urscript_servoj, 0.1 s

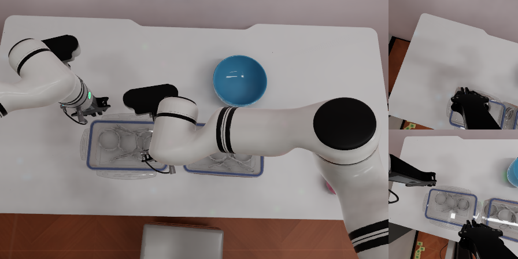R joints 86 110 21 63 84 -56 -113, 283 55 105, 2 14 -99, 22 -97 -13, 10. L joints -54 -91 -44 -66 -63 71 118, 393 218 100, 11 3 -99, 29 -96 0, 9. Camera 160 -8 846, 25 -2 -97, 2 -100 3
servoj([1.4973, 1.9148, 0.3750, 1.1060, 1.4589, -0.9740, -1.9780]) # right
rq_move(213) # right
servoj([-0.9395, -1.5834, -0.7634, -1.1535, -1.0951, 1.2411, 2.0617]) # left
rq_move(220) # left

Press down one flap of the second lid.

servoj([1.4913, 1.9403, 0.4020, 1.0323, 1.4637, -0.9579, -1.7760]) # right
rq_move(235) # right
servoj([-1.0633, -1.6713, -0.8041, -0.8167, -1.2690, 1.2450, 2.4846]) # left
rq_move(255) # left
